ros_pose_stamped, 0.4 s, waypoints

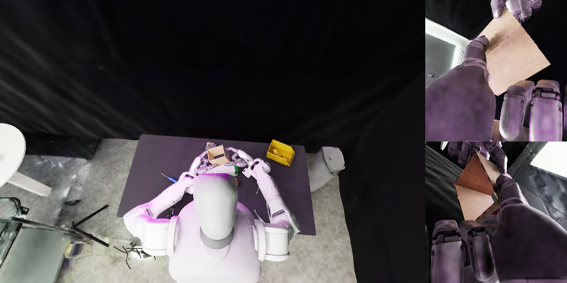R 456 -41 197, -19 98 -11, -98 -19 1, 69, tips -53 -58 200, -53 -144 201, -25 -78 97, -4 -80 91, 14 -84 82. L 444 21 210, 19 -97 12, 98 19 -1, 69, tips -51 64 196, -54 151 195, -22 83 95, -3 85 90, 15 90 78. Camera -93 -1 1357, 50 3 -87, 4 -100 -1
right_pose: {position: {x: 0.4555, y: -0.0406, z: 0.1974}, orientation: {x: -0.573, y: 0.477, z: 0.515, w: 0.423}}
right_gripper: {position: 0.0687}
right_thumb: {thumb_x: -0.0530, thumb_y: -0.0575, thumb_z: 0.2002}
right_index: {index_x: -0.0529, index_y: -0.1437, index_z: 0.2005}
right_middle: {middle_x: -0.0254, middle_y: -0.0784, middle_z: 0.0969}
right_ring: {ring_x: -0.0044, ring_y: -0.0800, ring_z: 0.0905}
right_little: {little_x: 0.0141, little_y: -0.0844, little_z: 0.0818}
left_pose: {position: {x: 0.4436, y: 0.0206, z: 0.2096}, orientation: {x: 0.418, y: 0.515, z: -0.478, w: 0.576}}
left_gripper: {position: 0.0693}
left_thumb: {thumb_x: -0.0511, thumb_y: 0.0644, thumb_z: 0.1957}
left_index: {index_x: -0.0537, index_y: 0.1510, index_z: 0.1950}
left_middle: {middle_x: -0.0222, middle_y: 0.0833, middle_z: 0.0954}
left_ring: {ring_x: -0.0031, ring_y: 0.0849, ring_z: 0.0896}
left_little: {little_x: 0.0153, little_y: 0.0900, little_z: 0.0781}

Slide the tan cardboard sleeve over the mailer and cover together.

right_pose: {position: {x: 0.4557, y: -0.0404, z: 0.1975}, orientation: {x: -0.573, y: 0.477, z: 0.515, w: 0.423}}
right_gripper: {position: 0.0564}
right_index: {index_x: -0.0531, index_y: -0.1442, index_z: 0.2005}
right_ring: {ring_x: -0.0044, ring_y: -0.0799, ring_z: 0.0906}
right_little: {little_x: 0.0140, little_y: -0.0846, little_z: 0.0817}
left_pose: {position: {x: 0.4437, y: 0.0207, z: 0.2096}, orientation: {x: 0.418, y: 0.515, z: -0.478, w: 0.576}}
left_gripper: {position: 0.0867}
left_thumb: {thumb_x: -0.0517, thumb_y: 0.0629, thumb_z: 0.1956}
left_index: {index_x: -0.0539, index_y: 0.1515, index_z: 0.1949}
